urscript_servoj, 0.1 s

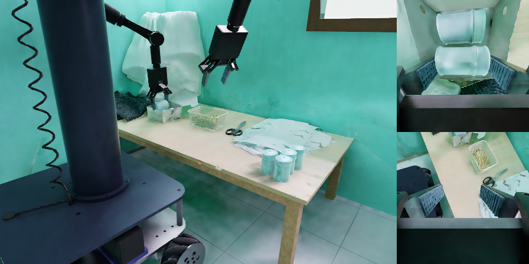R joints -22 34 -103 88 47 -29, 401 -134 270, 17 48 -86, 95 -32 1, 70. L joints 30 74 -39 -75 60 64, 530 348 56, 5 0 -100, -100 1 -5, 76. Camera -319 -758 452, 67 65 -36, 70 -72 0
servoj([-0.3909, 0.5881, -1.7962, 1.5357, 0.8244, -0.5108]) # right
rq_move(44) # right
servoj([0.5282, 1.2954, -0.6790, -1.3133, 1.0429, 1.1132]) # left
rq_move(26) # left

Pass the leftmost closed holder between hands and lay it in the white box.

rq_move(37) # right
servoj([0.5481, 1.3648, -0.5614, -1.3413, 1.0130, 1.1639]) # left
rq_move(40) # left
